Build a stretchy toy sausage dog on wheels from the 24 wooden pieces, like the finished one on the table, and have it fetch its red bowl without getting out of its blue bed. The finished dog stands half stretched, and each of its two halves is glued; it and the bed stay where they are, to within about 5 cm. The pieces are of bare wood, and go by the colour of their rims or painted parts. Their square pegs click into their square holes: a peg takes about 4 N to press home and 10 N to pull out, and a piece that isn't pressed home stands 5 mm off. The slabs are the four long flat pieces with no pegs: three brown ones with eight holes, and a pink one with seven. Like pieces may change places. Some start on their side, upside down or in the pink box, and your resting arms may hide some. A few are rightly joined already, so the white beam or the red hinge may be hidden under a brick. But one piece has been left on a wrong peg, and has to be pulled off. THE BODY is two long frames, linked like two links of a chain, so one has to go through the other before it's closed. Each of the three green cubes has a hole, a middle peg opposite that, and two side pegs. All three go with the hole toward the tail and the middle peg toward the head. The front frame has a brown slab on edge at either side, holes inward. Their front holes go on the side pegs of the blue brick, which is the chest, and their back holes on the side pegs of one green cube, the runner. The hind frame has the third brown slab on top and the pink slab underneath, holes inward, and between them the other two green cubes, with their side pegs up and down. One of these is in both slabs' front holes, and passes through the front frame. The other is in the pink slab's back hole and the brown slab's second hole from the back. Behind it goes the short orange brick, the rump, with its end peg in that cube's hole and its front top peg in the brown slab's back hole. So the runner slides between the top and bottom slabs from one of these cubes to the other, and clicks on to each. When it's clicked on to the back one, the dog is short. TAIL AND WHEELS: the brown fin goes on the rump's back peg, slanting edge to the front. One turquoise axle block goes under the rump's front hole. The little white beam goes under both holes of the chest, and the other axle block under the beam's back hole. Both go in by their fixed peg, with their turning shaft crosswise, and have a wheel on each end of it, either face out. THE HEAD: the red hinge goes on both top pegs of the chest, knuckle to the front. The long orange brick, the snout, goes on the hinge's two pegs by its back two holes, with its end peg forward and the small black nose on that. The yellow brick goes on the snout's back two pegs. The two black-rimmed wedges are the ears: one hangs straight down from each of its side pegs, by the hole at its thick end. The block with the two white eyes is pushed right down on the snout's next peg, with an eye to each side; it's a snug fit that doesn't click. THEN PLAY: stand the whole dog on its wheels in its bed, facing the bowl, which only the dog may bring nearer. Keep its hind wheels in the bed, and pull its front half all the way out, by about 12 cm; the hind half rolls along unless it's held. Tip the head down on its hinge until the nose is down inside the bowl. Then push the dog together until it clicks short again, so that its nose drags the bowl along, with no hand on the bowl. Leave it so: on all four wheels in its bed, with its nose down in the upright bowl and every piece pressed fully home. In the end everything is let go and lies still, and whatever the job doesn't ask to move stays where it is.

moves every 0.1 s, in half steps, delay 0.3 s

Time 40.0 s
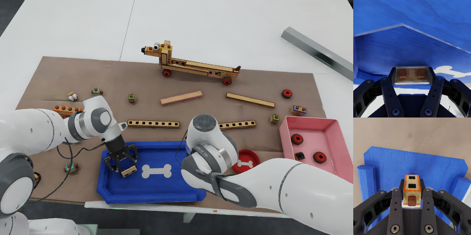C558 R520733332499600499521499402032e586608252 L451743325536571440585500552063e402612281

R493500510500438500490
R493502512500438498490
R493504512500438498490
R493506514500438498490
R491508515498438498490
